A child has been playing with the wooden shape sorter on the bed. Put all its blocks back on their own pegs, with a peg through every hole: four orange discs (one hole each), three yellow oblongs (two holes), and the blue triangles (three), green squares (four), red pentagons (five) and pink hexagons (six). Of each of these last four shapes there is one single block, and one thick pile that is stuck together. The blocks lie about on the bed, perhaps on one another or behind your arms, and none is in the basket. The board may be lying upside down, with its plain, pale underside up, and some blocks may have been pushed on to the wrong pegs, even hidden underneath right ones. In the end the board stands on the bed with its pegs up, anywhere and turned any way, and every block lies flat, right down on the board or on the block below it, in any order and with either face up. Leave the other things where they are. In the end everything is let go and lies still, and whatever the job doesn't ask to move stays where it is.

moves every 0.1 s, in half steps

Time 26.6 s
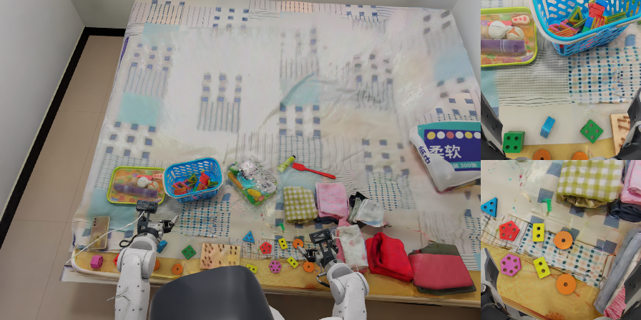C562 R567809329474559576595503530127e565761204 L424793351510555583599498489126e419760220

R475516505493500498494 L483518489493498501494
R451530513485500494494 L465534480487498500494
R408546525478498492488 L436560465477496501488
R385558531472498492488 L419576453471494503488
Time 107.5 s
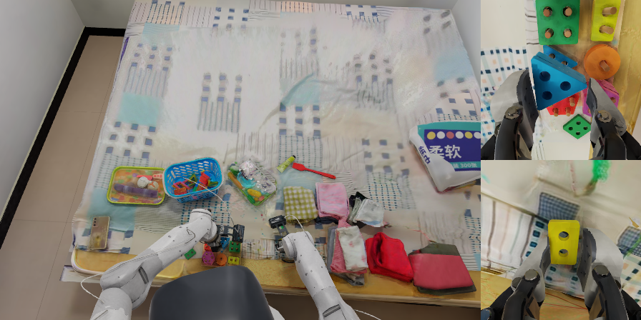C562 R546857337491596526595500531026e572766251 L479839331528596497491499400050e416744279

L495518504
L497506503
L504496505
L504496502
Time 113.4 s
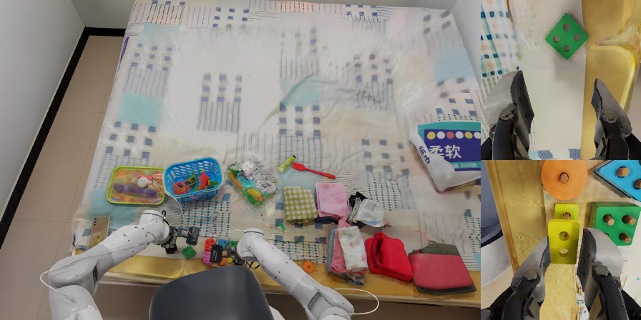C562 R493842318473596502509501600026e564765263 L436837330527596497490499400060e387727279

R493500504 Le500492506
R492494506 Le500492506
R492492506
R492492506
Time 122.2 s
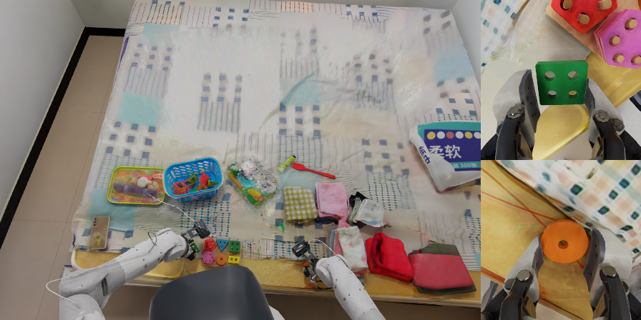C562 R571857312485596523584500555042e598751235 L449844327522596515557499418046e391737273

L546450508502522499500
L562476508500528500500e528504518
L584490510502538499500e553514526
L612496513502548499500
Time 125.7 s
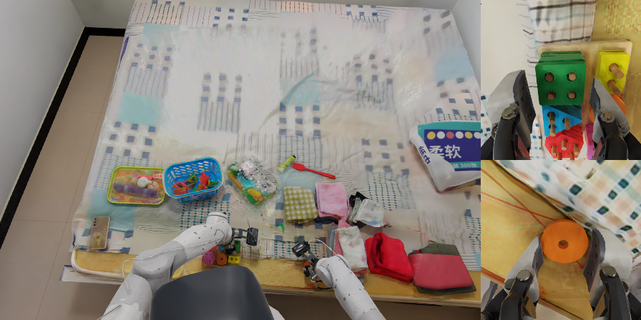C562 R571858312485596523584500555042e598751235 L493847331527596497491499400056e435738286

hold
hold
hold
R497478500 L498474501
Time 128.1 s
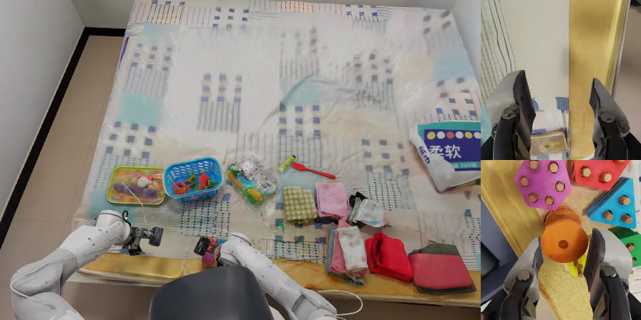C562 R479842319475596511541500591042e552768261 L403829326527596497491499400056e373714273

R500506500
L501498504
L501498504
L501498504
L501498504
L501498504
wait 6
R502506499
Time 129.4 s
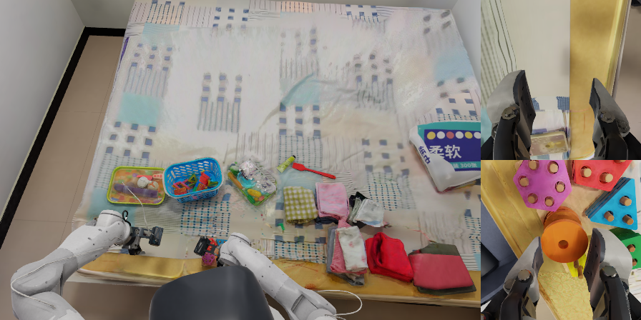C562 R479842320475596511541500591042e552768261 L403828327527596497491499400056e373713273

R502510499
R503512497
R502510496
R499508496
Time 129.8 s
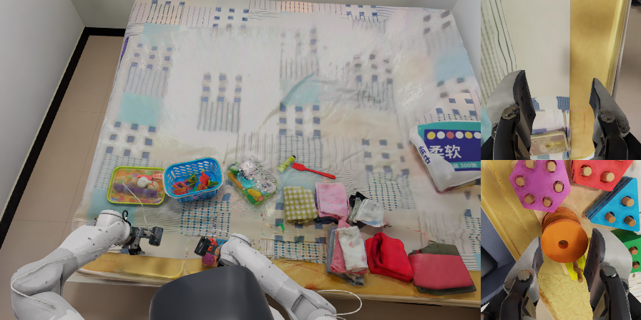C562 R479844320475596512541500591042e552768261 L403828327527596497491499400056e373713273

R496506495
R500506497
R506506500
R503506500
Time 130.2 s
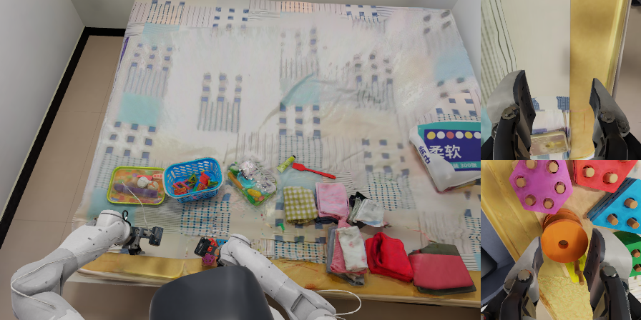C562 R479845319475596511540500592042e552768261 L403828327527596497491499400056e373713273

R500506500
R498504501
hold
hold
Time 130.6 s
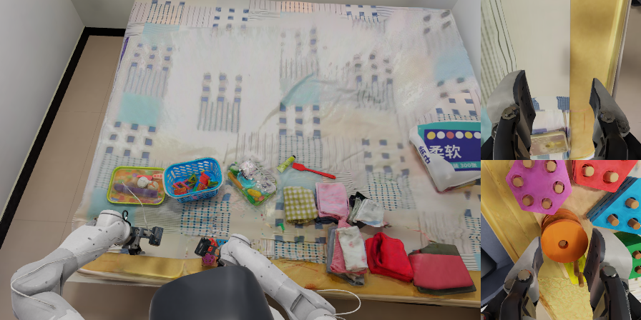C562 R479846319475596511541500591042e551768261 L403828327527596497491499400056e373713273

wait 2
R499510498
R499520498
R502516499499500498514
R502506499500500500507
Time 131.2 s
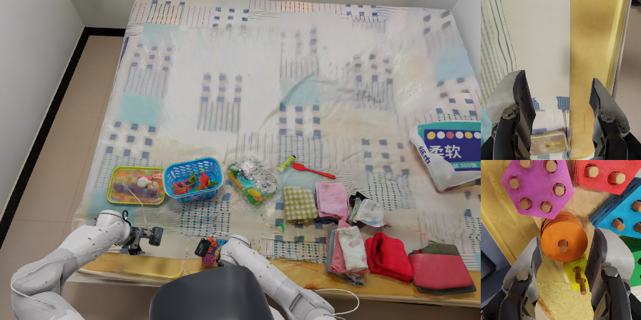C562 R479848319475596511541500591048e551767261 L403828327527596497491499400056e373713273

hold
hold
hold
hold
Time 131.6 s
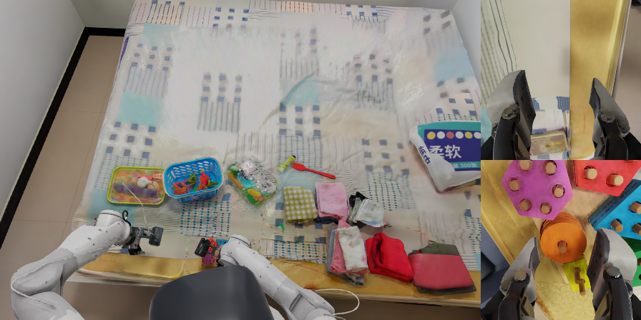C562 R479848320475596512541500591049e551768261 L403828327527596497491499400056e373713273

hold
R503470500
R501440502
R514416522506500516540
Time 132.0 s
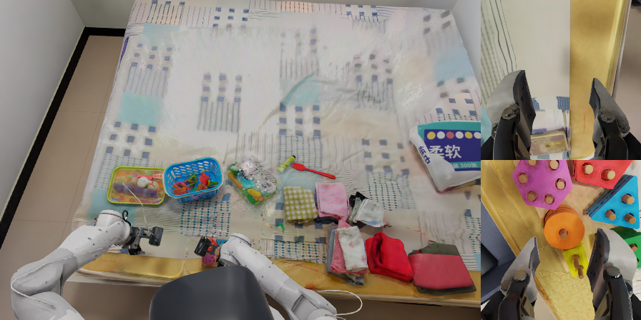C562 R479840320473596511540500592055e554767260 L403828327527596497491499400056e373713273

R532408538513500531540
R552414550517502536540
R550420550518502537540
R542444538512502527534
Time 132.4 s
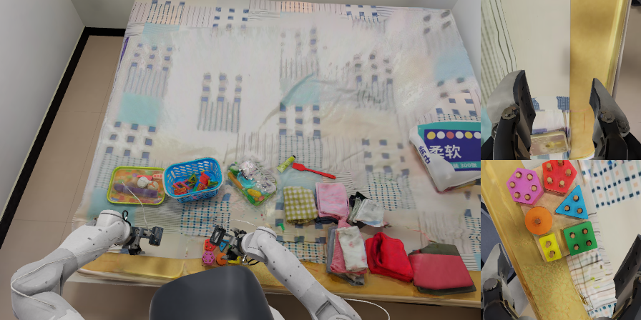C562 R486825328452585521540500592107e569766257 L403828327527596497491499400056e373713273

R531464524507502518519
R512484511504502507506
R507496505
hold
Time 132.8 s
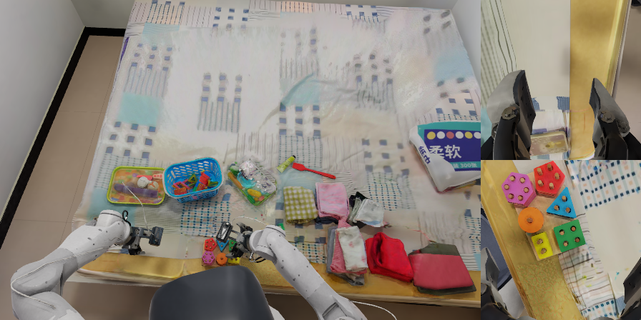C562 R490821331447581524541500591125e573764255 L403828327527596497491499400056e373713273

hold
hold
hold
hold
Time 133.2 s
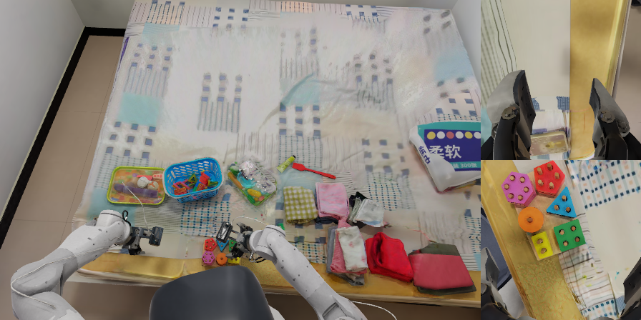C562 R490821331447581524541500591125e573764255 L403828327527596497491499400056e373713273

hold
hold
hold
hold
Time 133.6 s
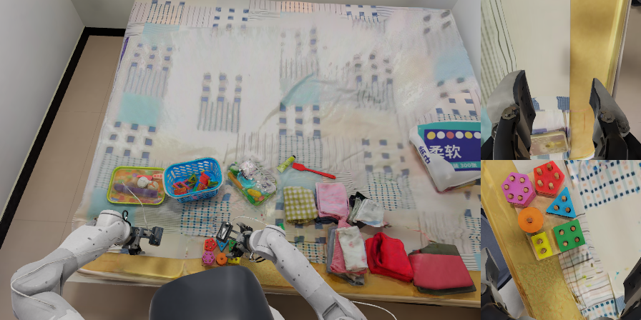C562 R490821331447581524541500591125e573765255 L403828327527596497491499400056e373713273

hold
hold
hold
hold
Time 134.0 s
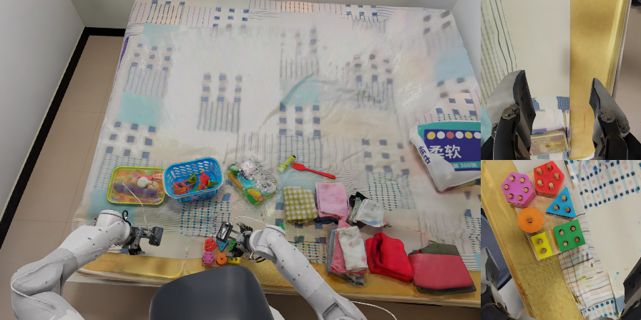C562 R490821331447581524541500591125e573765255 L403828327527596497491499400056e373713273

done
